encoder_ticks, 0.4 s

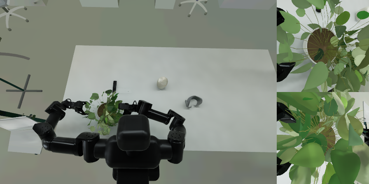R joints -29 -23 67 -117 -17 59 27, 296 129 185, 3 67 -74, 100 -3 1, 80. L joints -25 81 -66 -72 30 -34 -63, 307 426 182, -2 -64 -77, -100 3 0, 81. Camera 41 -24 1403, 34 0 -94, 1 -100 0
1720,1788,2815,717,1859,2720,2353,80,1762,2966,1300,1233,2390,1663,1333,81

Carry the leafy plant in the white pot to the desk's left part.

1718,1785,2812,710,1857,2723,2354,80,1761,2967,1301,1231,2392,1663,1330,80
